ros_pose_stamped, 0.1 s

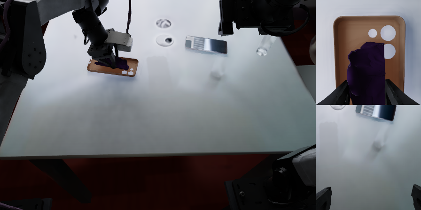R 299 -239 263, 47 -1 -88, -1 -100 1, 88. L 459 66 24, -10 -36 -93, -97 23 1, 37. Camera -88 3 566, 55 -10 -83, -10 -99 5
right_pose: {position: {x: 0.2989, y: -0.2394, z: 0.2630}, orientation: {x: 0.970, y: -0.002, z: 0.243, w: 0.003}}
right_gripper: {position: 0.0884}
left_pose: {position: {x: 0.4593, y: 0.0661, z: 0.0243}, orientation: {x: 0.611, y: -0.769, z: 0.111, w: 0.152}}
left_gripper: {position: 0.0366}

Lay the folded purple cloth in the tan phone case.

right_pose: {position: {x: 0.2990, y: -0.2395, z: 0.2632}, orientation: {x: 0.970, y: -0.002, z: 0.244, w: 0.004}}
right_gripper: {position: 0.0896}
left_pose: {position: {x: 0.4574, y: 0.0681, z: 0.0180}, orientation: {x: 0.611, y: -0.769, z: 0.106, w: 0.154}}
left_gripper: {position: 0.0343}
